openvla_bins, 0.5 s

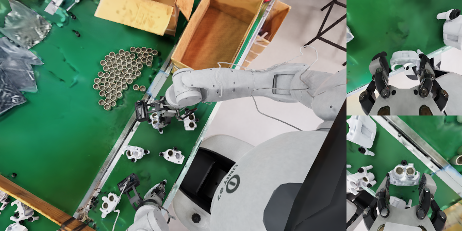R -60 5 882, -42 38 83, -20 -93 32, 80. L -79 284 827, -5 -10 99, 80 -60 -2, 80. Camera 926, 0 -20 -98

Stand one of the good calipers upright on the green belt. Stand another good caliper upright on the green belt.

128 120 86 129 127 128 105 130 119 87 128 128 127 106
